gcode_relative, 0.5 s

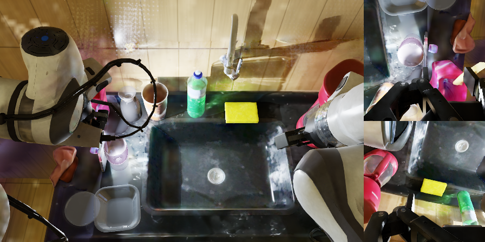R 345 -215 340, 34 2 -94, -24 97 -6, 88. L 394 288 279, 10 10 -99, 2 99 10, 50. Camera 4 42 987, 51 1 -86, 1 -100 0

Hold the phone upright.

T1 G91 G1 X3.6 Y100.5 Z-51.8 A-2.0 B7.7 C10.2 S88.4
T2 G91 G1 X13.6 Y-10.2 Z-69.7 A0.3 B1.2 C0.0 S50.4
